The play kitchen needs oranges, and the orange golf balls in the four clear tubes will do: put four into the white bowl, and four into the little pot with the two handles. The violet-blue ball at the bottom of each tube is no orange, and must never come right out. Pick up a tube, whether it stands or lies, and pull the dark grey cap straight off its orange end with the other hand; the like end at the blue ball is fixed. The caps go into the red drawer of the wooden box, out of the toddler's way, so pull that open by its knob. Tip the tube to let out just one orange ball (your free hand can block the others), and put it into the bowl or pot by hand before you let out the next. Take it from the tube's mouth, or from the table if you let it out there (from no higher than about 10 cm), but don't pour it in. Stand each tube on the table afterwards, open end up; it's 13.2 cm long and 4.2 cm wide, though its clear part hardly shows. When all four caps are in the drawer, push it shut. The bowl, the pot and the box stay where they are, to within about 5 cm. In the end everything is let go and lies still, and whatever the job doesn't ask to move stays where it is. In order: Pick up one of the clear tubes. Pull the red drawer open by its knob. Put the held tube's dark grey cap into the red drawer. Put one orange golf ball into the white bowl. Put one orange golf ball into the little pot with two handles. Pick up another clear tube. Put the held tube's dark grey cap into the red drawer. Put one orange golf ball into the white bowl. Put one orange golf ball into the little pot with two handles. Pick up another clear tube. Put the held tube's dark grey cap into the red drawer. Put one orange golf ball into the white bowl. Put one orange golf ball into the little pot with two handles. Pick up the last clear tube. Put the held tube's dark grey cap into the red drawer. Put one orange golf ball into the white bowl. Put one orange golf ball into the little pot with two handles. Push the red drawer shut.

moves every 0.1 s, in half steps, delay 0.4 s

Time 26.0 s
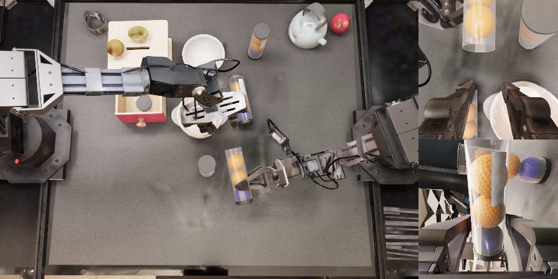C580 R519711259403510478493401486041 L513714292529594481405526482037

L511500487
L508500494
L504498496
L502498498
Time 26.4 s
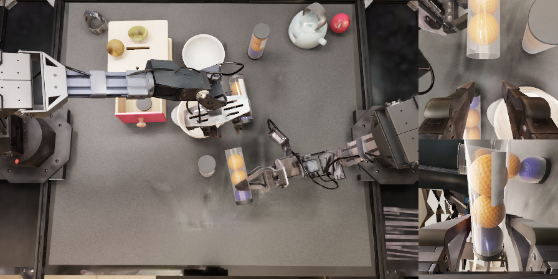C580 R519711259403510478493401486041 L515715289529593480405526483037

hold
hold
hold
hold
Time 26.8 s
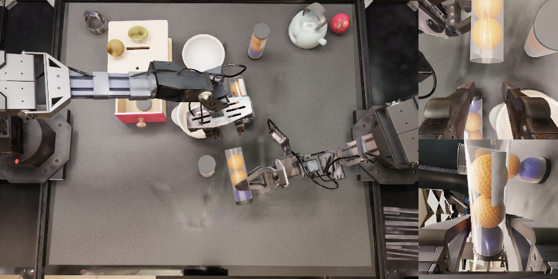C580 R519711259403510478493401486041 L516715288530593479405526483037

L503496488
L503492478
L504488470500502498500
L504486468
R498486500486500497490 L505488480
R498474496470502494490 L504488492
R498466498459504490490 L502492502
R498464502457504490490 L500492504
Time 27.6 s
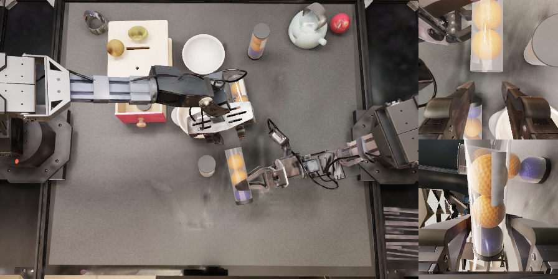C580 R519711259403510478493401486041 L516714284529593479405526483037

R498466502457502488490 L502490504
R496466504455502489490 L500492506
R498478506472502494490 L500492504
R498492508490502497490 L500492502
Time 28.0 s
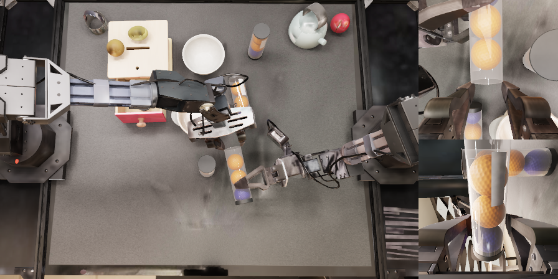C580 R518707259403509478490401505041 L516714282529593479405526483037

R498500508 L500492502
R496502508 L500494502
R498504508 L502496500
R498504508
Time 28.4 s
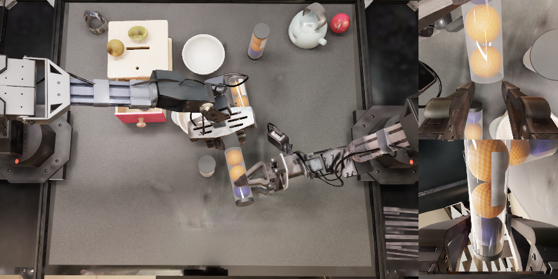C580 R518702258403509477485405526041 L516713283530593479405526483037

R498504508
R498502506
R500502504 L500500500500500500463
L500500500500500502463
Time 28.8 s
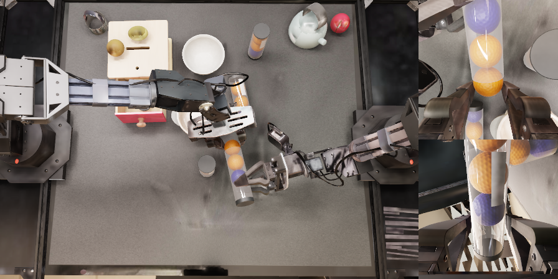C580 R518702258403509477485405526041 L517713283530593479405527483037

L500500498500500500464
L500500500500500500464
L500502500500500500464
L496504508
